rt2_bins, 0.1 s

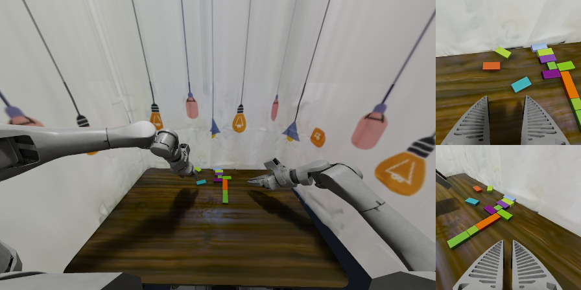R 409 -162 81, 55 53 -64, 69 -72 0, 14. L 423 180 103, 48 -7 -88, -14 -99 0, 70. Base. Camera -122 25 584, 89 0 -46, 0 -100 0

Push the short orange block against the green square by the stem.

0 128 128 128 128 128 128 220 128 128 128 128 128 128 102 132 127 128
